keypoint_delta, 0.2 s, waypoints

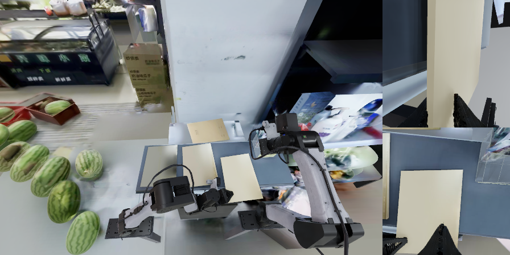R 325 620 379, -7 90 44, 99 0 14, 0. L 213 888 255, 85 40 34, 43 -90 -4, 20. Camera 885, 0 78 62, 100 0 0

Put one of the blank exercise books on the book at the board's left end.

R500500500496500499504500501 L503458497499497499512478499
